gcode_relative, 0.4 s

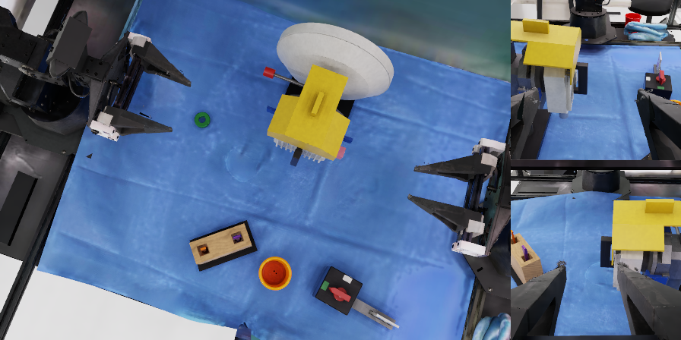R -12 -177 295, -2 98 -20, 100 2 1, 35. L -4 188 283, -1 -99 -10, -100 1 1, 69. Camera -185 8 911, 19 6 -98, 31 -95 0

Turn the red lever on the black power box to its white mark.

T1 G91 G1 X-40.8 Y3.0 Z-47.3 A-21.8 B7.5 C1.5 S33.6
